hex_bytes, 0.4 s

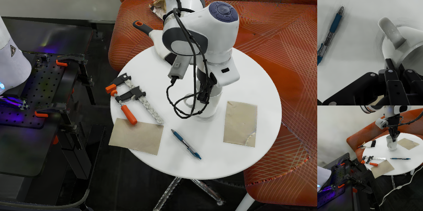R 142 816 584, -1 100 0, 37 0 93, 7. Camera 931, 0 82 57, 100 0 0

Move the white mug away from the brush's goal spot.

7FD8057EB800800800FEE
